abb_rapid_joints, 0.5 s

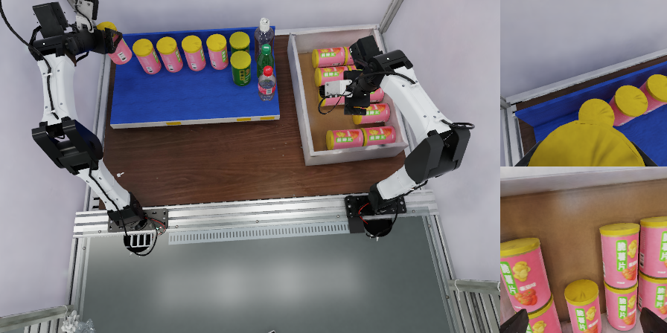R joints 16 91 85 -71 -2 -70, 313 -309 182, 21 8 -97, 97 -9 20, 90. L joints 11 111 113 -43 30 18, 528 416 293, 74 -36 -57, -40 -92 7, 68. Camera -181 21 1031, 32 -1 -95, -6 -100 -1
T_ROB_R: MoveAbsJ [15.5,90.6,84.9,-71.3,-1.5,-69.7], vmax, fine, tool0;
T_ROB_R: g_MoveTo 90.0;
T_ROB_L: MoveAbsJ [10.6,110.9,113.3,-43.5,29.5,18.2], vmax, fine, tool0;
T_ROB_L: g_MoveTo 68.4;

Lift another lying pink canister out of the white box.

T_ROB_R: MoveAbsJ [12.6,93.8,71.6,-76.1,0.4,-79.1], vmax, fine, tool0;
T_ROB_R: g_MoveTo 90.2;
T_ROB_L: MoveAbsJ [11.9,118.7,99.6,-20.0,24.9,18.9], vmax, fine, tool0;
T_ROB_L: g_MoveTo 58.1;
